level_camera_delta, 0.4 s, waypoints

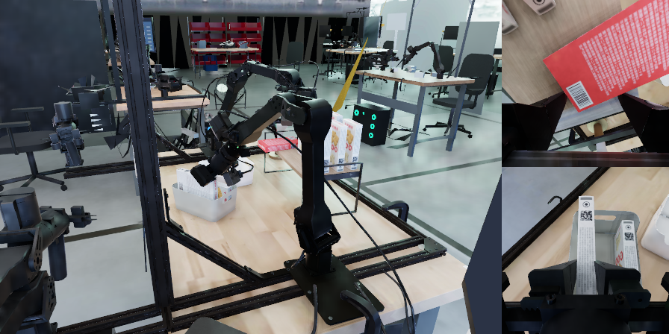R -149 444 973, -58 74 34, 51 1 86, 21. L 145 409 1286, 0 100 0, -99 0 16, 78. Camera 572, 0 38 93, 100 0 0

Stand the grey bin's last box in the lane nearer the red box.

R569422502540456470496 L466456477494486495486
